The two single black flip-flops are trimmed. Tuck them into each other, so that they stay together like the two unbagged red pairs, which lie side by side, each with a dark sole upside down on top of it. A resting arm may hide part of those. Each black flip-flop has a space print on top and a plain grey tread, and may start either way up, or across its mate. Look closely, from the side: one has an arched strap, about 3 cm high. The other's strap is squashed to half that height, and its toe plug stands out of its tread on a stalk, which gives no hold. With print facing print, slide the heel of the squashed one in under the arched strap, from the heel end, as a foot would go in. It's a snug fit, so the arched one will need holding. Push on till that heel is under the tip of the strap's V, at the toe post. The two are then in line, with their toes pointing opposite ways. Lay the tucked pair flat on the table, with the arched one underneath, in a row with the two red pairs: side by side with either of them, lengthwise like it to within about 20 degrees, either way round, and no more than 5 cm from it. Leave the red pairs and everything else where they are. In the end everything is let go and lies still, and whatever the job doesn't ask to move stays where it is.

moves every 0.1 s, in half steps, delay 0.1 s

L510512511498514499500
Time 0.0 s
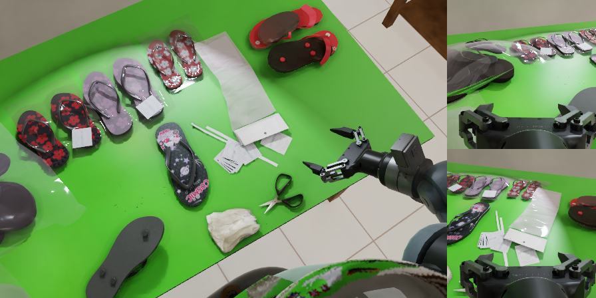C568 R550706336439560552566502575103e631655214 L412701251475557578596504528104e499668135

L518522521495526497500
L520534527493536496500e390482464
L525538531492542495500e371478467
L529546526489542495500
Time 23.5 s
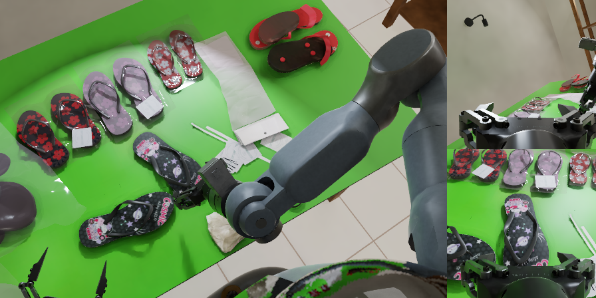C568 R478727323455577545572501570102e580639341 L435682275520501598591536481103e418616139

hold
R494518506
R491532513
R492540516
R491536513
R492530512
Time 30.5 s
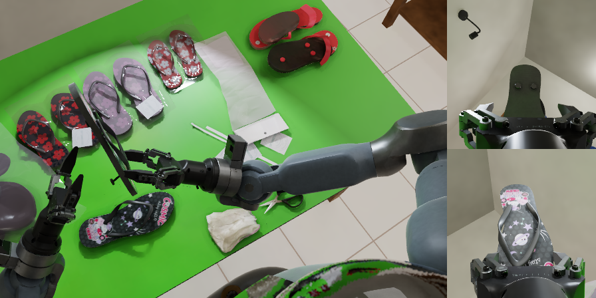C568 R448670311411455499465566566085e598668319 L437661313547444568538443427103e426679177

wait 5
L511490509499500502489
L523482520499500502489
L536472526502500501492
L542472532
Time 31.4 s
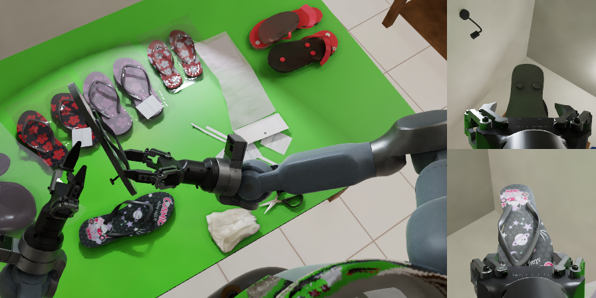C568 R448669311411455498465566566085e598668319 L440659317547445569539442428093e426680178

L536476526
L526482519
L516490513
L511492509
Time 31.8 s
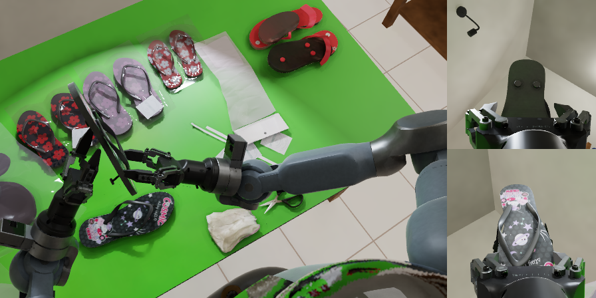C568 R448669311411455498465566566085e598668319 L445655321547444569539443428093e427681181

L507496504499500502460
L504496500499500502460
L503498499499500502460e508506498
L504498498500500500460e508506498
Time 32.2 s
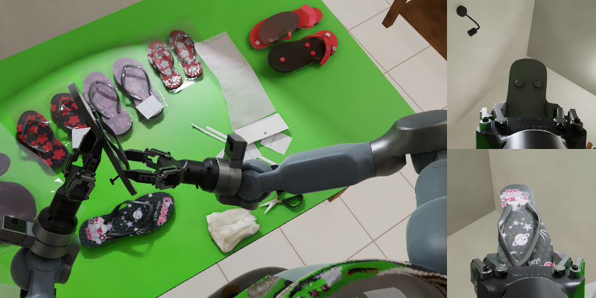C568 R448669311411455498465566566085e598668319 L446655322547445569539442428063e427682181

L503498499500500500460
L503498499500500500460
L503498499500500500460
L503498499
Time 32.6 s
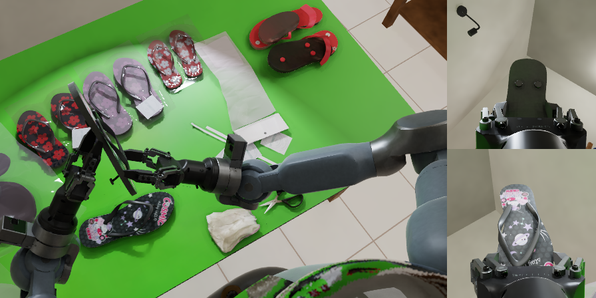C568 R448669311411455498465566566085e598668319 L446655322546445570539442428063e428682181

L504498498
L504498498
L503500499
L503500499
L503500499
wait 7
R500502500500500500519
R502502501500500500519
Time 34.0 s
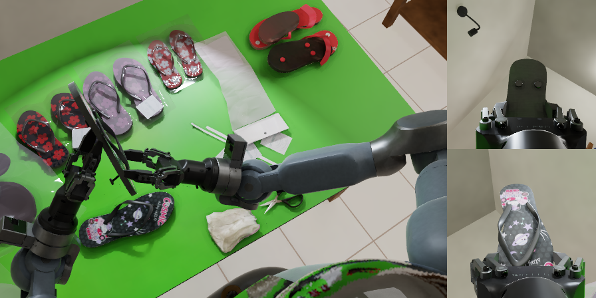C568 R448669311411455498465566566086e598668319 L446655322547445570539442428063e428682181

R503502499500500500516
R507498497499500502505e511516479 L496498500
R536506504e537512469 L496498500
R561514513 L497498501
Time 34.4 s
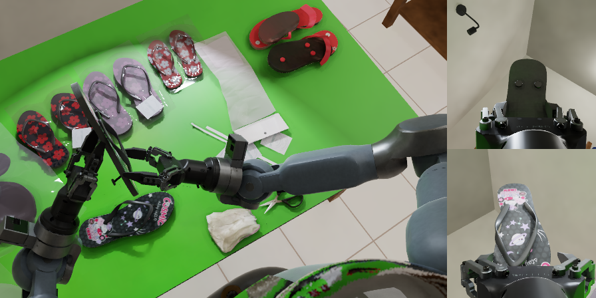C568 R450670312411455499465566566102e602668317 L447655321547445569539442428063e427681181

R569530518508496491500 L490514493499504513490
R569540518515492484500 L485528486494508527490
R538542511523486475500e544456505 L470540483491510540490
R504544500529484469500e524464511 L474546478491514544490
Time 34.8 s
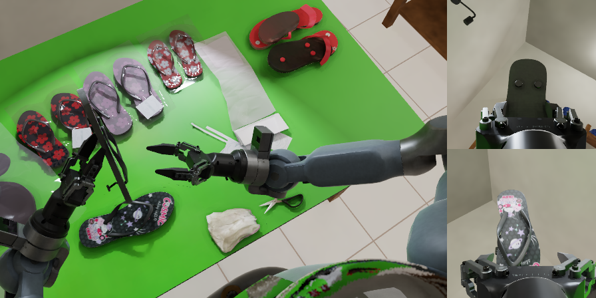C568 R462680315406468489470563571102e611661317 L446660318561457567544448427063e422677181

R490532505531486470500 L468548479491514544490
R484532502531484470500 L468550479491514544490
R483530496531482470500 L468548479490512546490
R484534495529482469500 L469546478490512546490
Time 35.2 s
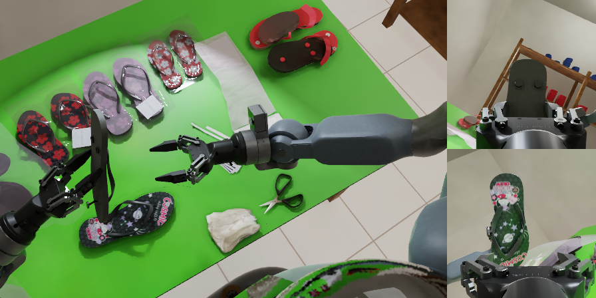C568 R459690316404496474476552582102e612654321 L442671313578486561551459425063e412667183

R485534493529484469500 L472544477491514544490
R485534490531484470500 L471546479491514544490
R488532485531482470500e478490519 L471544479491514544490
R488530482529482469500e471496519 L471542479491514544490
